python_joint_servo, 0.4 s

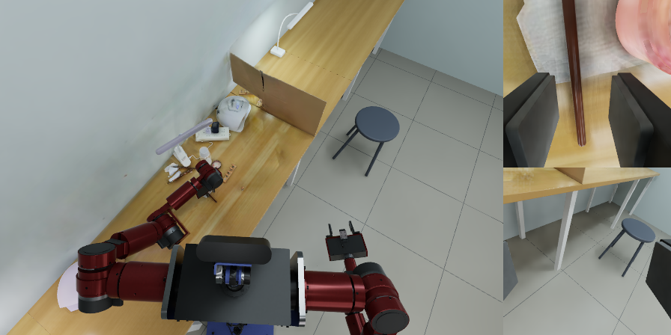R joints 52 -93 77 117 -51 -14 -154, 293 -424 135, 94 2 -35, 12 -95 27, 77. L joints -124 -111 131 -62 -8 99 -90, 467 183 36, 1 0 -100, 69 -72 1, 28. Camera -81 -31 1326, 48 1 -88, 5 -100 2
right.servo_j([0.915, -1.616, 1.340, 2.035, -0.890, -0.247, -2.682])
right.gripper.move(0.077)
left.servo_j([-2.165, -1.934, 2.288, -1.076, -0.135, 1.736, -1.564])
left.gripper.move(0.028)

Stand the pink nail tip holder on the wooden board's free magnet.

left.servo_j([-2.163, -1.964, 2.486, -1.078, -0.138, 1.624, -1.239])
left.gripper.move(0.032)
